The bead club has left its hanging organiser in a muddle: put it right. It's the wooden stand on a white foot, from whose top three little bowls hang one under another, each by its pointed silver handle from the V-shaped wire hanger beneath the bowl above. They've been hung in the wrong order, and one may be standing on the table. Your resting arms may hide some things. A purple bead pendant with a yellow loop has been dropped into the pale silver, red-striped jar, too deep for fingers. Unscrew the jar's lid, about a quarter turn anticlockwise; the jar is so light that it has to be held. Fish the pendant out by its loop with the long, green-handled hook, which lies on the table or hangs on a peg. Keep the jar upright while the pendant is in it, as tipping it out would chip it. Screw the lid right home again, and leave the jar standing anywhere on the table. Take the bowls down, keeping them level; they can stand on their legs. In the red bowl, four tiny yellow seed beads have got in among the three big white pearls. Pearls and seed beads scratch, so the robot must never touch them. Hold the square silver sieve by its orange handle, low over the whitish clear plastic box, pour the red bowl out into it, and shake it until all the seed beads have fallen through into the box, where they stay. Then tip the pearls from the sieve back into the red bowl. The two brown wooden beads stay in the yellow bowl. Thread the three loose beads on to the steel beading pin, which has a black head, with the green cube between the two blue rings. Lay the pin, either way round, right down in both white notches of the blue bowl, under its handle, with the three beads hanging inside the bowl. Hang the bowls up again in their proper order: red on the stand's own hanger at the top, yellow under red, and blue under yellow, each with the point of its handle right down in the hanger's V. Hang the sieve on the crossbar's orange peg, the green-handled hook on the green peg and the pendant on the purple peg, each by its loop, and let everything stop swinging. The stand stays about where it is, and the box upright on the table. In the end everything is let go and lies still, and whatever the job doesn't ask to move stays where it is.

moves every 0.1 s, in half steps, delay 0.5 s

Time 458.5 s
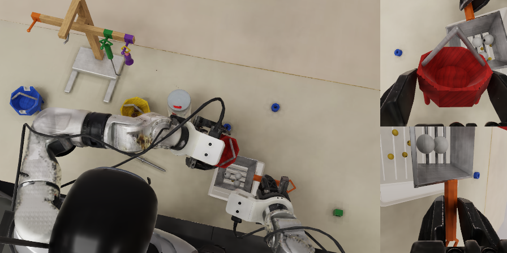C570 R540733303496567574518427566012e550672236 L515723316579561501476532408064e435696312

R500506473 L487476497477488454490
R498494509501496498490 L497478495492496475490
R500496516 L505482488500504490490
R505504503 L505492485499504496490
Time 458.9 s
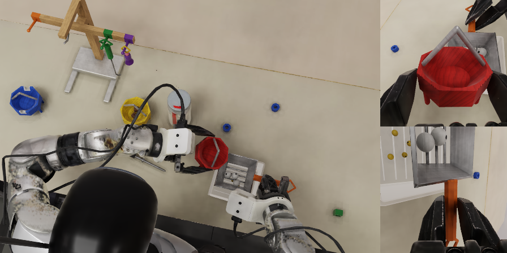C570 R539732305495566575516427566012e550672235 L511723315594533500496511401064e425708304

R503504497 L505494485
R503502497 L504494483
L505494485
L503498487
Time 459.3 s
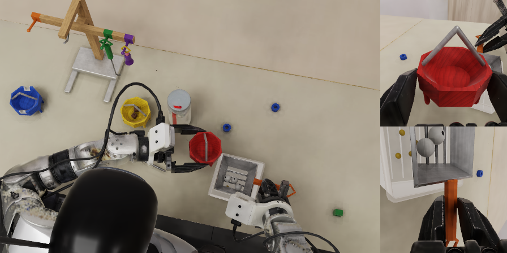C570 R540732303495567575517427566012e550673234 L509721317599516506506502400064e421714297

L500502492
L501502494
hold
hold
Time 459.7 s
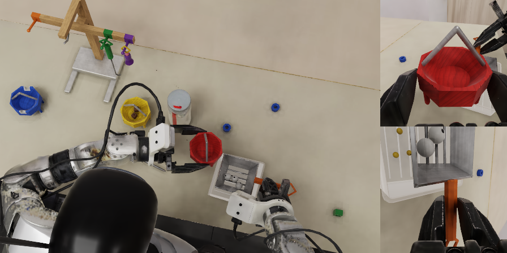C570 R540733303496567574518428566012e550673234 L509719316599514505504502400064e421714297

hold
hold
hold
hold
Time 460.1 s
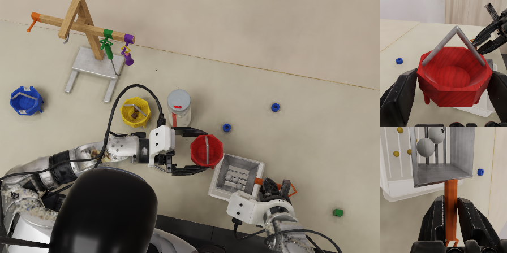C570 R540733302496567574519428567012e550673234 L510719315599514504503502400064e421714297

R507478511501496498490
R513454520503494495490
R529436544508488492490
R542430564511484487490
R553432574511482487490
R556434573510484489490
R556434573510484491490
R556434571512486491490
